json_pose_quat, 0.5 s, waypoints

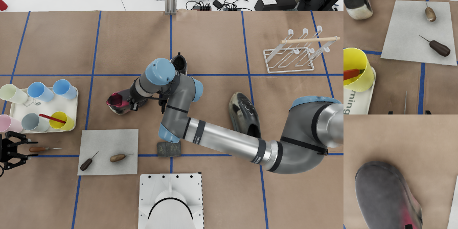R 426 169 109, 3 47 -88, -100 8 1, 0. L 228 546 97, 12 -49 -86, -99 -15 -5, 46. Camera 150 0 859, 27 -1 -96, -1 -100 1
{"right": {"position": [0.426, 0.169, 0.109], "rotation": [0.176, -0.657, 0.714, 0.167], "gripper": 0.000}, "left": {"position": [0.228, 0.546, 0.097], "rotation": [0.152, 0.727, -0.634, 0.214], "gripper": 0.046}}

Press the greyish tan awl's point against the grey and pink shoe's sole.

{"right": {"position": [0.455, 0.194, 0.128], "rotation": [0.200, -0.673, 0.696, 0.152]}, "left": {"rotation": [0.151, 0.728, -0.634, 0.213]}}
